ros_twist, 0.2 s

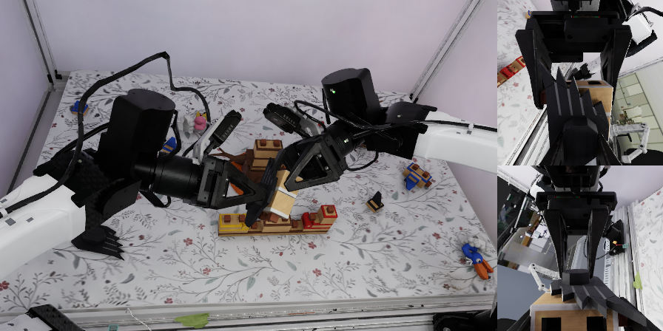R 178 63 280, -56 81 -19, 55 19 -81, 74. L 157 109 284, -8 -96 -26, -54 -18 82, 29. Camera -122 206 699, 62 -18 -77, -10 -98 15

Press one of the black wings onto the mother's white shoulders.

right_twist: {linear: {x: 0.000, y: 0.000, z: 0.000}, angular: {x: 0.03, y: -0.04, z: -0.01}}
right_gripper: {position: 0.061}
left_twist: {linear: {x: -0.004, y: -0.001, z: 0.001}, angular: {x: 0.00, y: 0.01, z: -0.06}}
left_gripper: {position: 0.021}
